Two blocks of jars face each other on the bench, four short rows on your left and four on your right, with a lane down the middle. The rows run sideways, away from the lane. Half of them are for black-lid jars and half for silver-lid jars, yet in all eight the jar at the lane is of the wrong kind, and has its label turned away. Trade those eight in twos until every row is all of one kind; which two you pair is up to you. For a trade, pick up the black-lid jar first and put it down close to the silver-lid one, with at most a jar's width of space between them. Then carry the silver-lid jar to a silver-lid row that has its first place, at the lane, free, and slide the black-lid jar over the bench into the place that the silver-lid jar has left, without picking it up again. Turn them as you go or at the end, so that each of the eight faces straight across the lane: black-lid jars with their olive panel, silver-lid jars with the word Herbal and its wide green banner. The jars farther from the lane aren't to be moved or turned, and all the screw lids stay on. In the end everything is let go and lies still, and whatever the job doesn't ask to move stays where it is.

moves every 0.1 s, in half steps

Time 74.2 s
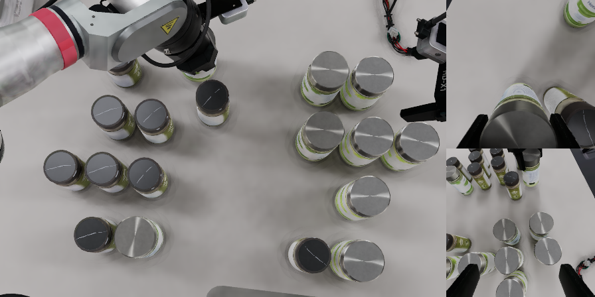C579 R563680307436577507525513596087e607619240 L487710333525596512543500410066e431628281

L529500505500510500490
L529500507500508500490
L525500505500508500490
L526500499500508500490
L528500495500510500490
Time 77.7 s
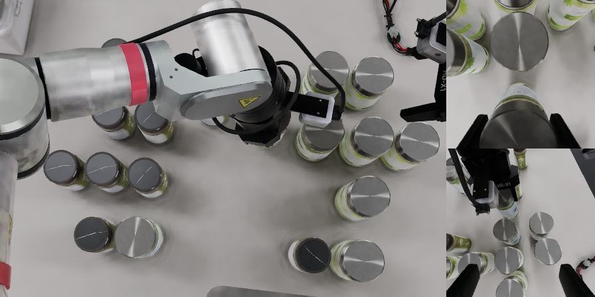C579 R563680307436577507525513596087e607619240 L517709302527596495480500402066e443629282

L496504470498510500490
L496504470500510500490
L497506474500508500490
L501504474500508500490
L503504473500510502490
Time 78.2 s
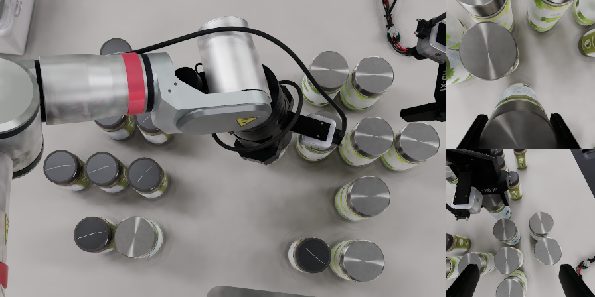C579 R563680307436577507525513596087e607619240 L517709295527596492471500404066e442629282

L507504471500512502490
L509504471500512500490
L507502471500510500490
L507502471500510500490
L507502475500510500490
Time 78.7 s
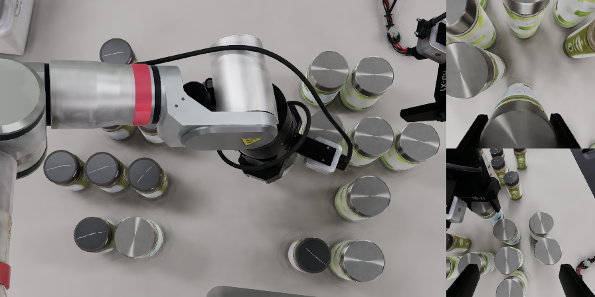C579 R563680307436577507525513596087e607619240 L519709288526596489463500407066e443629282

L510506479500510502490
L514508480500510502490
L517510478500510500490
L518510480500510500490
L517510478500512500490
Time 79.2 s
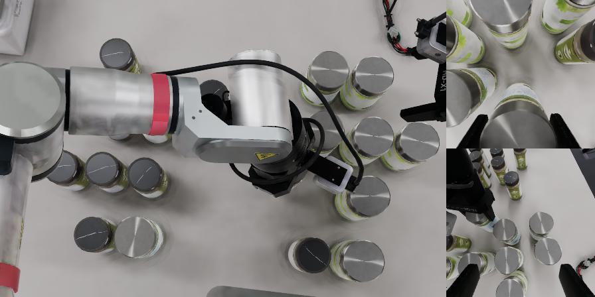C579 R563680307436577507525513596087e607619240 L524711282525596487454500411066e448630281

L516510478500510500490
L516508480500510502490
L518510484502510502490
L520510483500510500490
L520510483500510500490
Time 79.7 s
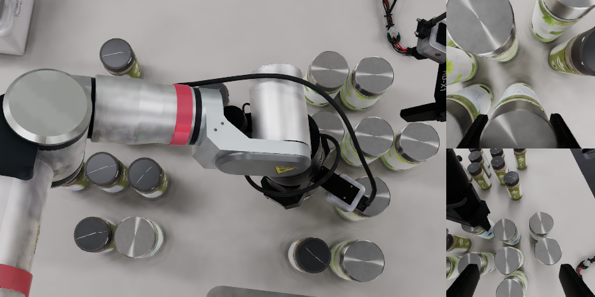C579 R563680307436577507525513596087e607619240 L528713278524596485447500415066e453632280

L520510483500510500490
L522510483500510500490
L520510483500510502490
L520510483500510502490
L518510486
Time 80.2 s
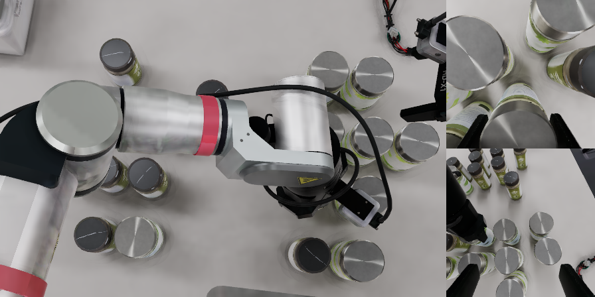C579 R563680307436577507525513596087e607619240 L534715274522596483439500421066e460634278

L516508486
L509512493500500500506
L502516498
L498514500
L498510496
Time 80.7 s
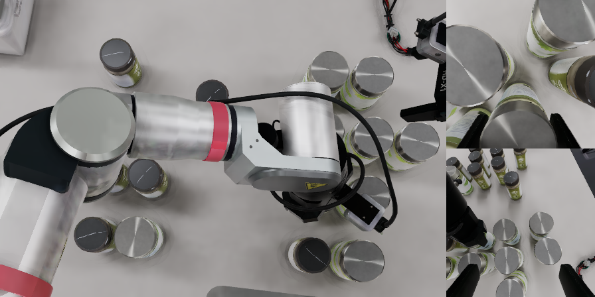C579 R563680307436577507525513596087e607619240 L536717273522596483439500421066e462635277

L498506498500500500516
L498504498500500500516
L498490498500500500510
L498474498
L500444502
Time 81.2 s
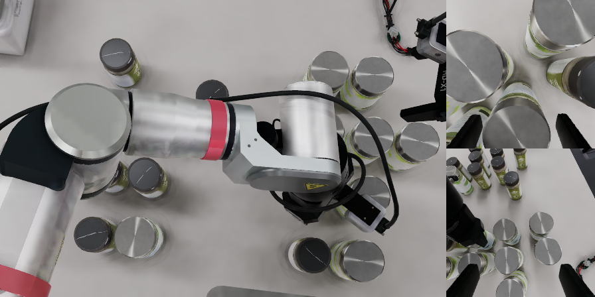C579 R563680307436577507525513596087e607619240 L536715272522596483439500421081e462634277

L500426500
L473426529500500500483
L446434555500500500483
L463464541500498500490
L491490509
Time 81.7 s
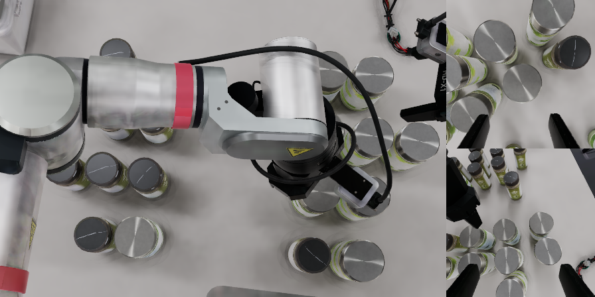C579 R563680307436577507525513596087e607619240 L529699279522596483439500421064e453625282

hold
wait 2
L468516534507502507500e492492503
L391544616521504526500e471476508
L322550676531500539500e455464511
L340528644524498533500e459470509
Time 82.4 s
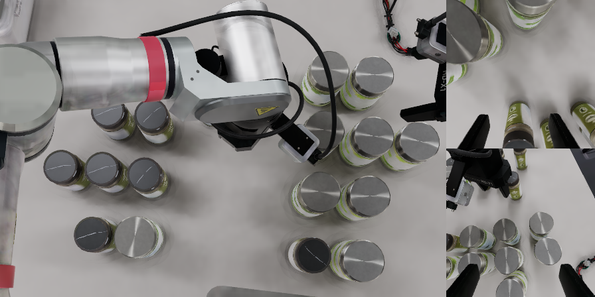C579 R563680307436577507525513596087e607619240 L509706299507600495437500422064e448620283

L427508563512498515500e482486502
L487502512
hold
hold
L498500504
L498500504
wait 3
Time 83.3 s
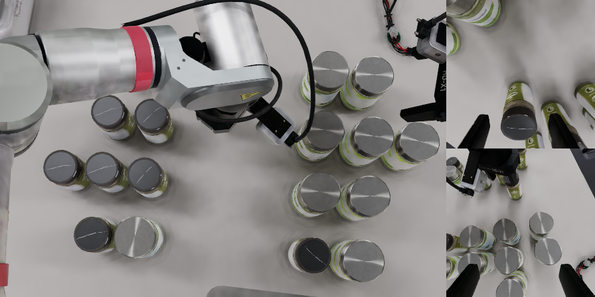C579 R563680307436577507525513596087e607619240 L500707307500600500438500422064e446619283

L498510502500498500477
L500522502500496500477
L500532498498496500488
L500532496
L498532496
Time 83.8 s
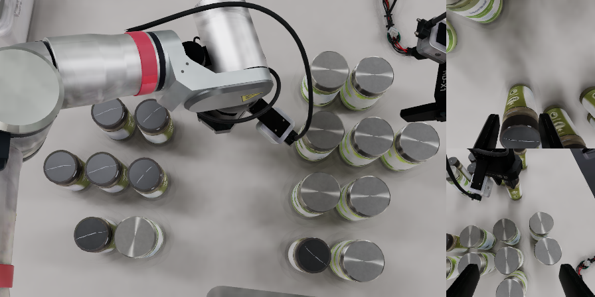C579 R563680307436577507525513596087e607619240 L500712308500600501439501420042e447622283

L500532496
L498532496
L500532496
L500532496
L494530499
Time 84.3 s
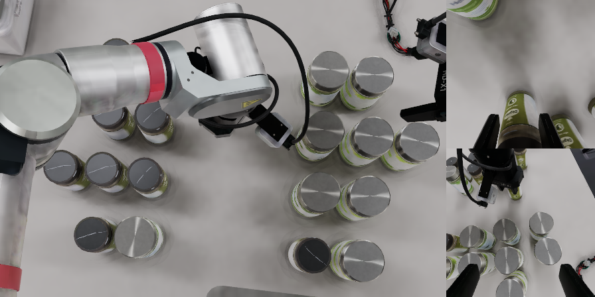C579 R563680307436577507525513596087e607619240 L500719308500600500439501420042e449626282

L486528504
L488522503
L487512506
L479508511
L474506515
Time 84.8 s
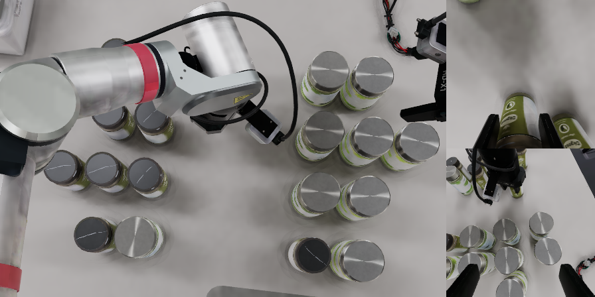C579 R563680307436577507525513596087e607619240 L496723311500600501439501421042e448629281

L476506515
L478504515
L478504515
L478504515
L477502513
